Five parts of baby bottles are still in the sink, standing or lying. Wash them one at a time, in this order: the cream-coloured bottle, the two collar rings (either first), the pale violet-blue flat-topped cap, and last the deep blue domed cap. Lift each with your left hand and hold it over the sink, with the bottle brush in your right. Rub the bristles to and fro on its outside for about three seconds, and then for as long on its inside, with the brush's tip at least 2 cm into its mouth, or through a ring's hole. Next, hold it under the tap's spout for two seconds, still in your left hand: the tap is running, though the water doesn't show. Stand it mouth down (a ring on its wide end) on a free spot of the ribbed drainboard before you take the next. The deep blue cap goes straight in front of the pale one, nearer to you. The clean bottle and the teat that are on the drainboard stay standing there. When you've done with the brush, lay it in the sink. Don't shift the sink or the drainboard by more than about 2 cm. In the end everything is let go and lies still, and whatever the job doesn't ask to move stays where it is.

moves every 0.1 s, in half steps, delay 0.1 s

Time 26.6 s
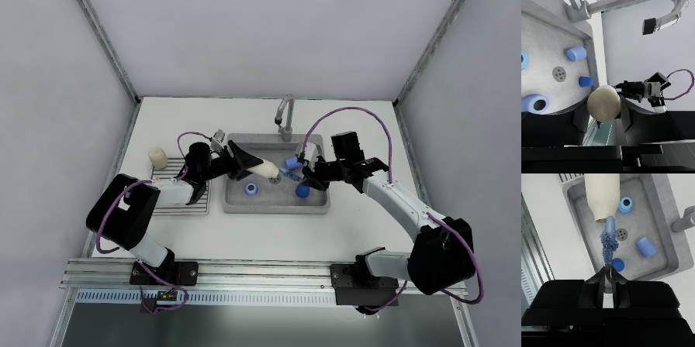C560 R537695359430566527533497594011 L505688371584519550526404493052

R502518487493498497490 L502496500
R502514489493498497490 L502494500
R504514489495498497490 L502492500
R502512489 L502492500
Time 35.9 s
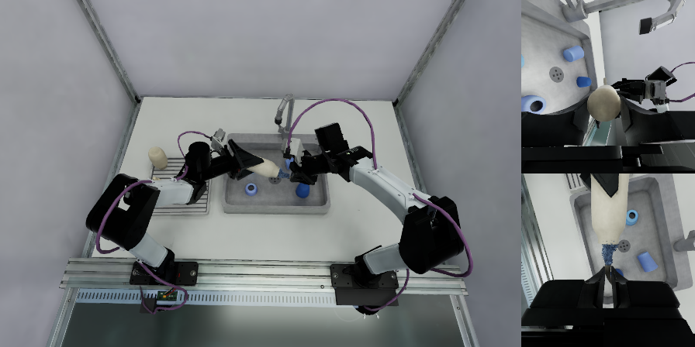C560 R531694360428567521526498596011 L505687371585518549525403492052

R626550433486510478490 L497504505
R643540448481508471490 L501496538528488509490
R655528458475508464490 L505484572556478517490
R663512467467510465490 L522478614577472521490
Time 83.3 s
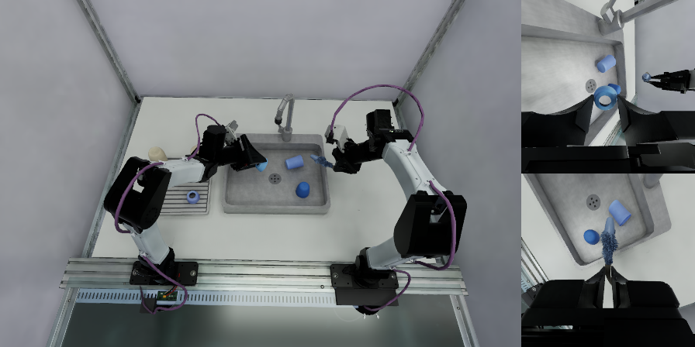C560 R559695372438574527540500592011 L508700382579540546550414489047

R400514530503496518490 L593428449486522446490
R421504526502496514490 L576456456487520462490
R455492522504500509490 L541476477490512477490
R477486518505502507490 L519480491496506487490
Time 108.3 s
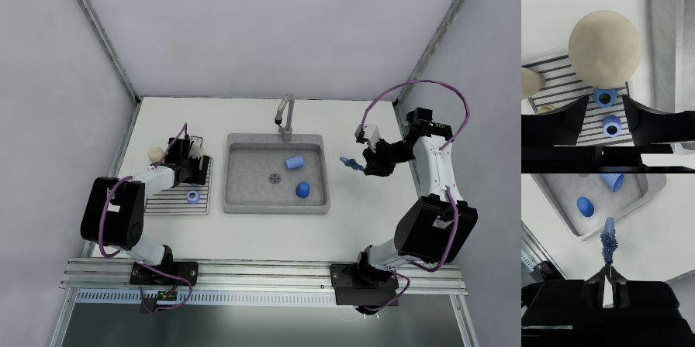C560 R586686364450582527549501587011 L446723380509580559598502481070

L500442467492498499500
L508410478504496497500
L547396492517504493500
L584400493523514492500
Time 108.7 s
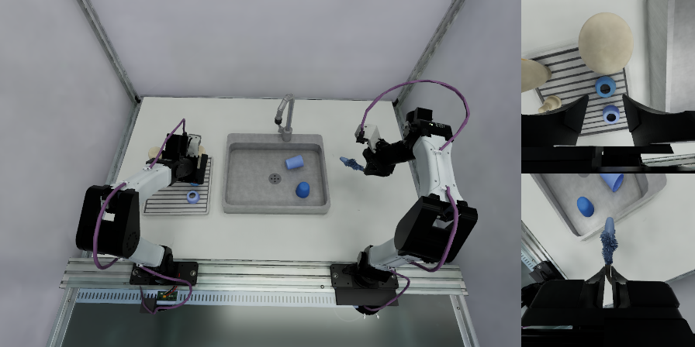C560 R586686364450582527549501587011 L446713378509580559598502482070

L634426488527532489500
L660442488528542487500
L676454497532552484500
L685454512539558479500
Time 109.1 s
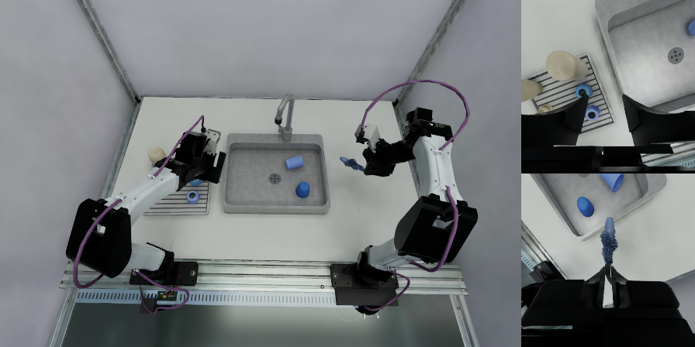C560 R586686364450582527549501587011 L469704374526573563592501460070

L686462528543566476500
L689470538544572476500
L689472546548580475500
L688470550552584473500
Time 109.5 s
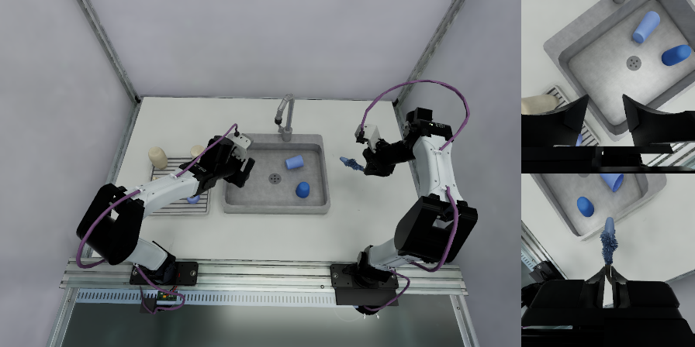C560 R586686364450582527549501587011 L491705376547564561578502438070

L678474556554584472500
L671482559554584472500
L655492562548574473500
L639500561543564476500
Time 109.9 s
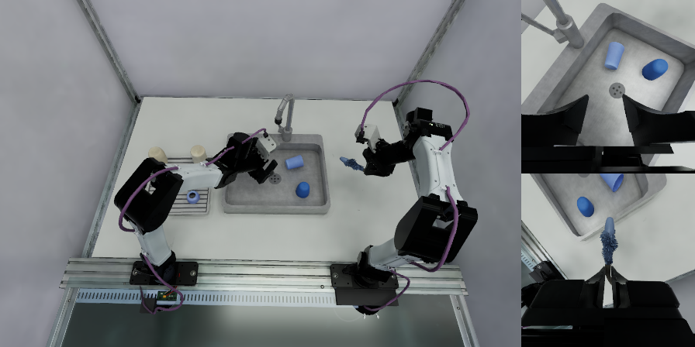C560 R586686364450582527549501587011 L517711387574549547549509413070

L607498544533548480500
L581498530525536483500
L550484509520526486500
L535476500516518487500
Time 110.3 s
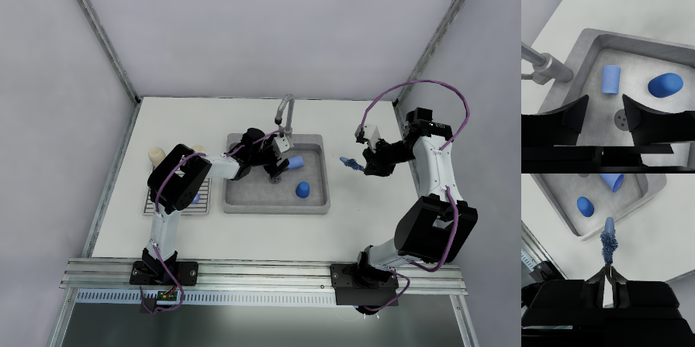C560 R586686364450582527549501587011 L529716395583541538535516408070

L523472494512514490500
L519474495510512490500
L517478493509510492500
L517480493507510493500
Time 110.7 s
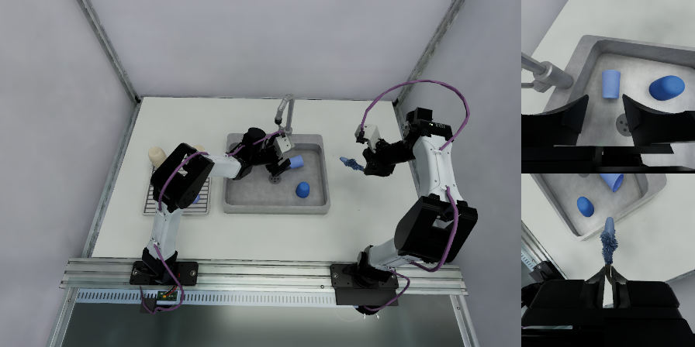C560 R586686364450582527549501587011 L531715395585538537533517407070

L515482493507508493500
L509488494503506495500
L506492497
hold
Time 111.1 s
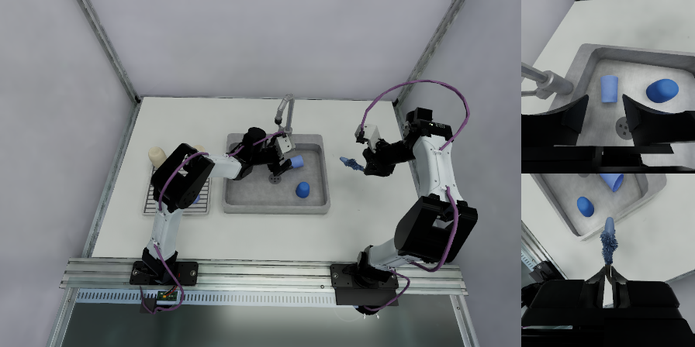C560 R586686364450582527549501587011 L532713394587535535530519407070

hold
L513508504501500496500
L526514508505500493500
L536530508503500493500
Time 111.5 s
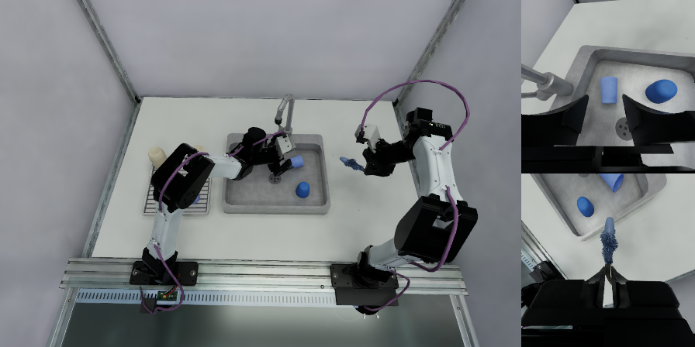C560 R586686364450582527549501587011 L534712394588533535530520407070

L538546506
L527544505
L518536509
L508518511498494498500
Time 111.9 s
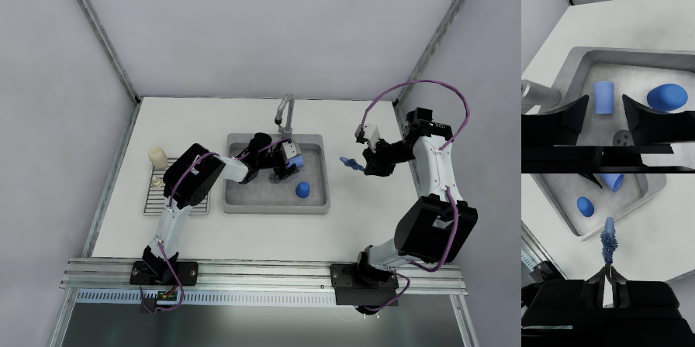C560 R586686364450582527549501587011 L539720394589532532527520406070

L504506513498494498500
L500500510498494498500
L498502511498494498500
L497506507496494501500
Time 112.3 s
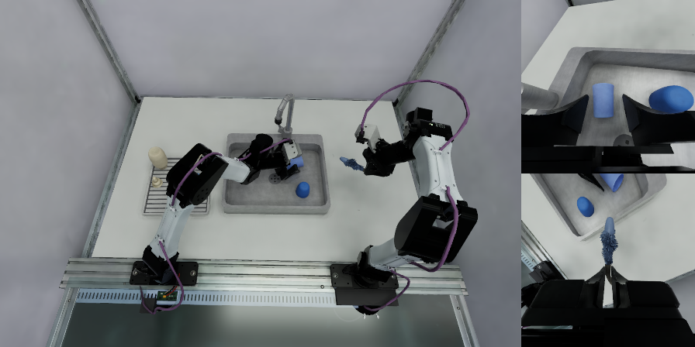C560 R586686364450582527549501587011 L540720394589531532527521406070

L497508507496494501500
L495508505496494501500
L495508505496494501500
L496508503
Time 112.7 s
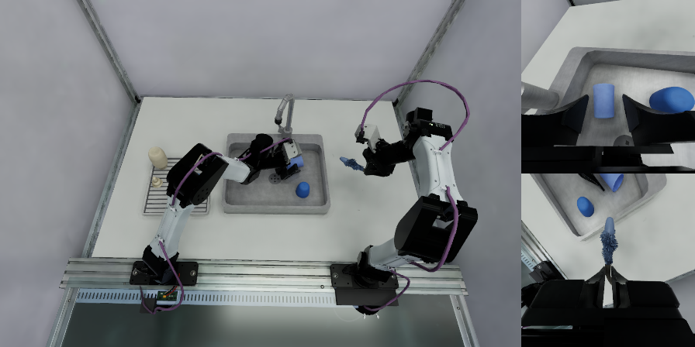C560 R586686364450582527549501587011 L540720395589531533528520406070

L496504503
L498504502
hold
hold
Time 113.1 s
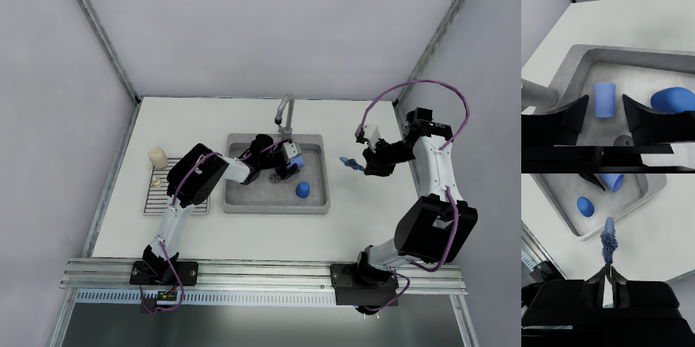C560 R586686364450582527549501587011 L540720395588531535530519406070

hold
hold
hold
L500498500500500500460
L500498500500500500460
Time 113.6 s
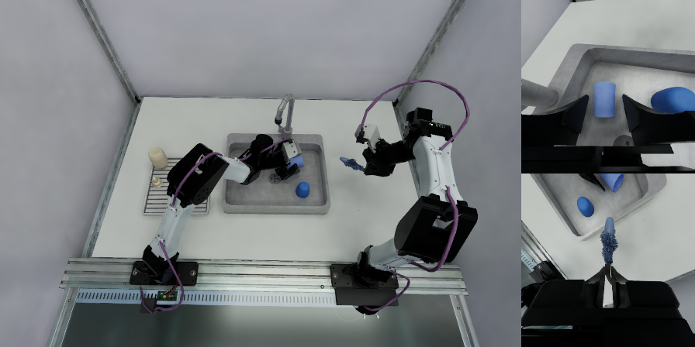C560 R586686364450582527549501587011 L540721395588532535530519406060

L500498500500500500460
L500498500500500500460
L500498500500500500460
L500498498500500500460
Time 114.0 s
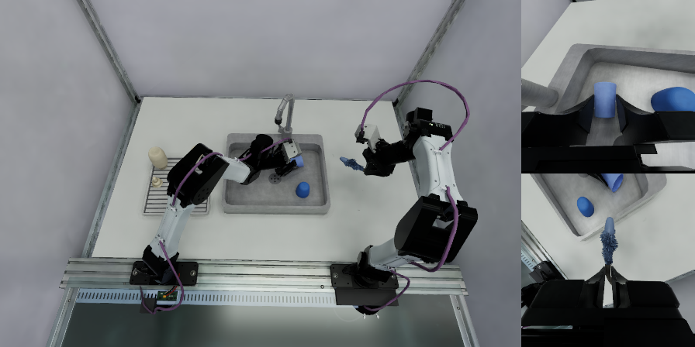C560 R586686364450582527549501587011 L540721395588531535530519406042

L500474502508504501490
L501448506516506501490
L496414501539512501490
L493382493561518499490
L479364475583524500490
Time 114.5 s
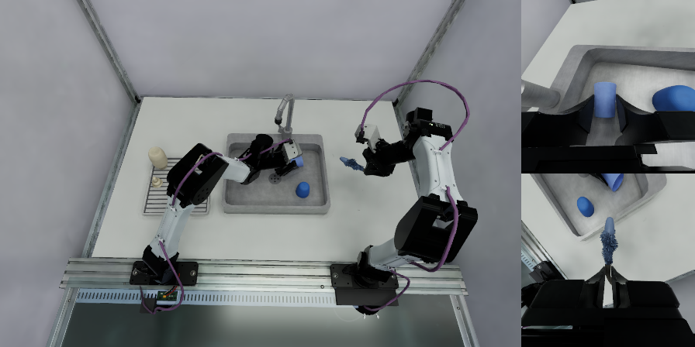C560 R586686364450582527549501587011 L539719396589531535528525407042

L466368455598528501490
R481494509 L459390440606532504490
R461490519500502498490 L460406432609534507490
R422484532502498498490 L459410430611536507490
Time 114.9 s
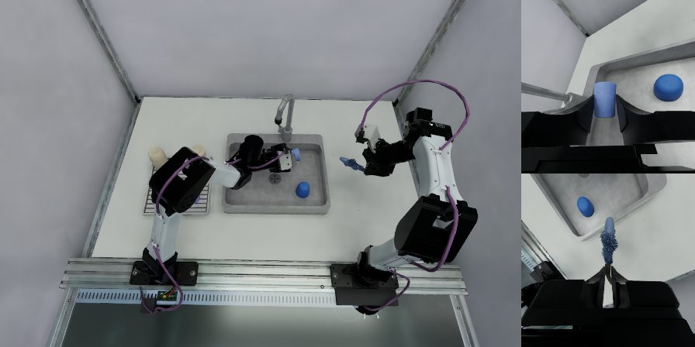C560 R584686364449582526549503587011 L533703390592518534515564425042

R396478545504496497490 L457404428612538504490
R381474551506496497490 L451396431612536503490
R376472558508498497490 L445394432609534499490
R380476558509500496490 L440402446599524499490
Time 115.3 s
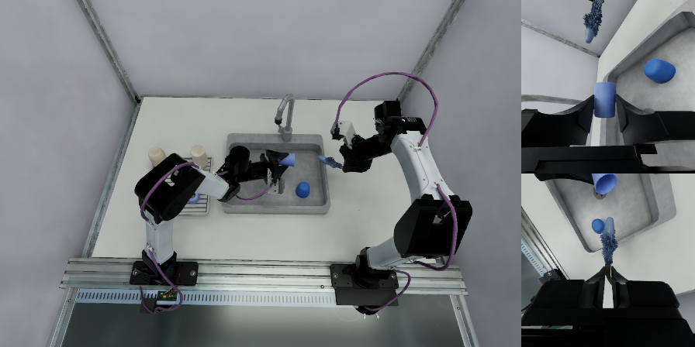C560 R566685367446582519541505591011 L528695381596509525503589455042

R388478556509502494490 L439414454587518499490
R415480549509504496490 L453436464567514498490
R439480545511506496490 L462456470549510500490
R470480540511508496490 L474474480531506501490
